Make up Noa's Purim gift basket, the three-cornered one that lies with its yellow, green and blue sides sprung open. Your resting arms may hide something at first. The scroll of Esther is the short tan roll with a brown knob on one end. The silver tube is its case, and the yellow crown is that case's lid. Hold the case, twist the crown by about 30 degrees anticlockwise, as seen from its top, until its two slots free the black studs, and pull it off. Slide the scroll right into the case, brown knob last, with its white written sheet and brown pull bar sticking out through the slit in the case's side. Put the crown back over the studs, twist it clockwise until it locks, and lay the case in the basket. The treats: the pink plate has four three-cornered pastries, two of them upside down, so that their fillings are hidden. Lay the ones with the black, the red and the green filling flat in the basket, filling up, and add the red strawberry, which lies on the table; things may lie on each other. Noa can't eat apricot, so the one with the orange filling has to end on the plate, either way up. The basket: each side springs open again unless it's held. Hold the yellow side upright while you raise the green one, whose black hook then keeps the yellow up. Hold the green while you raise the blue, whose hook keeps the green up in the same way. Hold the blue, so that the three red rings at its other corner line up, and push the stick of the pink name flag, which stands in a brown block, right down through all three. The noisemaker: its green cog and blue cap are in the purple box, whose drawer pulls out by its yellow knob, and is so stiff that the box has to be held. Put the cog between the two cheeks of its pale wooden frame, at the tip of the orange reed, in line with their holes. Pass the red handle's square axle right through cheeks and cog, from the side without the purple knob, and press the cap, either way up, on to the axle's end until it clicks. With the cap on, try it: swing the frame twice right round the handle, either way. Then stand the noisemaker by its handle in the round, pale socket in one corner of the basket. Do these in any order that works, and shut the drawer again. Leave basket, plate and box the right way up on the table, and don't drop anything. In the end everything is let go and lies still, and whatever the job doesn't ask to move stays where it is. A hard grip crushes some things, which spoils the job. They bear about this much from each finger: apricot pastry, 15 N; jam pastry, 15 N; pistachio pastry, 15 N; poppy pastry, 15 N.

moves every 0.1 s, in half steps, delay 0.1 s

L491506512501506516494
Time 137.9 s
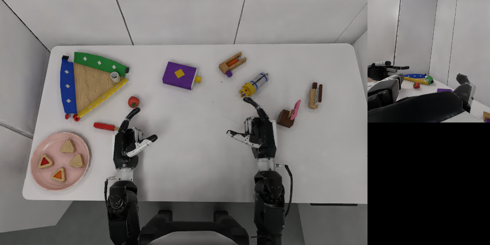C572 R535679310413470540545489589096e552697201 L467681305578466553450517585096e458698196

L482510529502510531494
L478510536502514539494
L480508539502516539500e397506550
L478506538504514540500e395500551
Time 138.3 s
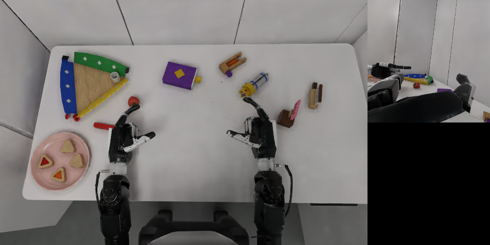C572 R535679310413470540545489589096e552697201 L465683309586481547454508588090e448699201

L478508538503514542500
L476508538503514542494
L475506540503514542494
L475504540504514540494
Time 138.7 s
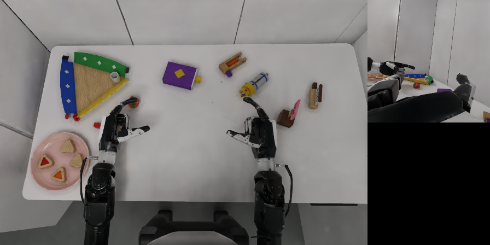C572 R535679310413470540545489589096e552697201 L461685315592504538462494592084e432698209

L476502538504514540500
L476502538504514540500
L475502540504514540500
L473504539504514540494
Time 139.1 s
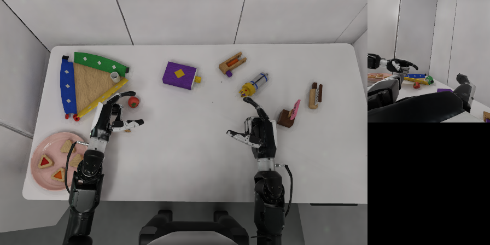C572 R535679310413470540545489589096e552697201 L458687321592527529474485595079e419694219

L473502539506514540494
L473500539506514540495
L475502540504512540500
L475500540504512540500
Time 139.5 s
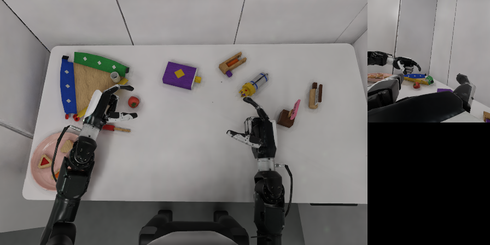C572 R535679310413470540545489589096e552697201 L454690327584550521489478597071e409688228

L475500540504514540500
L475498540506514540494
L473498541506514540493e483466550
L475500540504514538494e490468549
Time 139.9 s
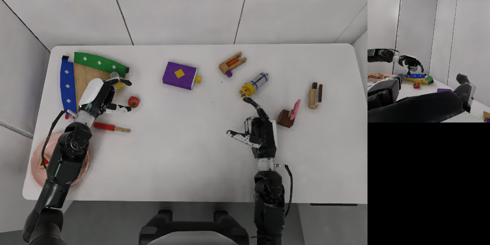C572 R535679310413470540545489589096e552697201 L450692333569571515505475597066e402680237

L477498540505512536500
L475496540504512538500
L475498540504514538500
L473498541504514538494
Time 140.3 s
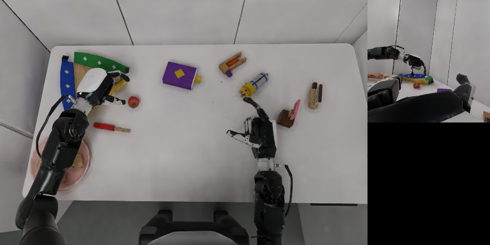C572 R535679310413470540545489589096e552697201 L446694339550586511520476595061e400674245

L473498541504512540494
L473496539504512540495
L477496540504514538500
L475496540504512538500
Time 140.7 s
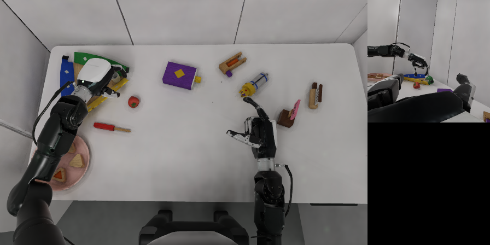C572 R535679310413470540545489589096e552697201 L442696346527596509535481592053e399667253

L475498540504512538500
L480496539505512536494
L484496537503512535494
L486494536504512531500
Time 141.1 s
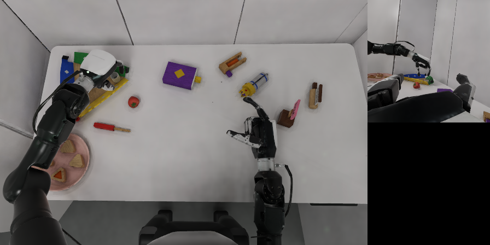C572 R535679310413470540545489589096e552697201 L437697352503599510547490588047e400661261

L487494534504512529500
L490502527503508523500
L493508523503506517500
L497518516501504513495
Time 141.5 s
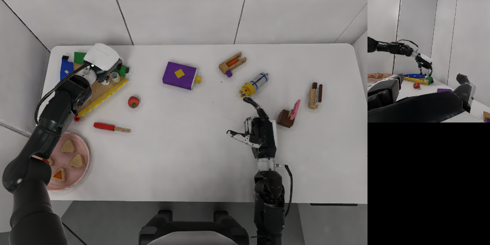C572 R535679310413470540545489589096e552697201 L434698357485598512553498585046e402656266

L498524512500504510495
L500522510501504506500
L498516510503504507500
L498506508
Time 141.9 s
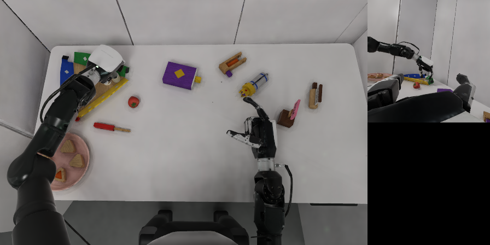C572 R535679310413470540545489589096e552697201 L433703359479597513556501583042e404657268

L501500504
L501496504
L501494506e497490505
L501494504
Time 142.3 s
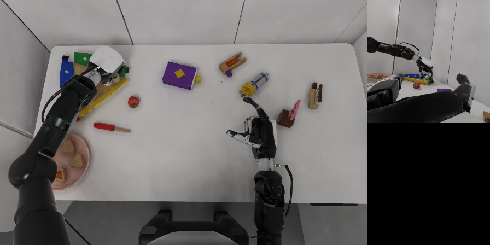C572 R535679310413470540545489589096e552697201 L434705359478597513556502583042e405657268

L497494505
L492492507
L495496503
hold
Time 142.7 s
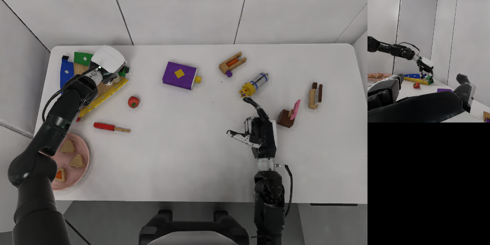C572 R535679310413470540545489589096e552697201 L434704359478597514557502582042e405656268

hold
hold
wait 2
L496510499
L494518501498498500500
